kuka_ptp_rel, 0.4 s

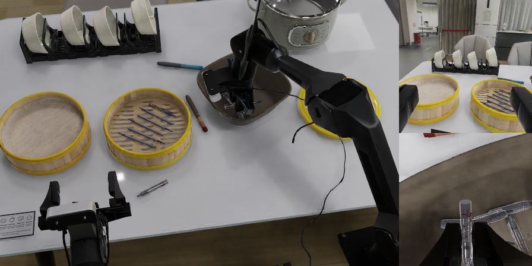R joints 24 135 -119 -1 69 -65, 450 -80 49, 7 4 -100, 99 11 8, 8. L joints -3 3 0 2 3 -6, 182 290 202, 100 0 2, 0 -100 1, 90. Camera -298 165 966, 59 -12 -80, -18 -98 1

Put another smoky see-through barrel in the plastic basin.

R: PTP_REL {A1 0.12, A2 1.19, A3 -0.42, A4 -0.29, A5 0.05, A6 3.40}
R: GRIP(0.0)
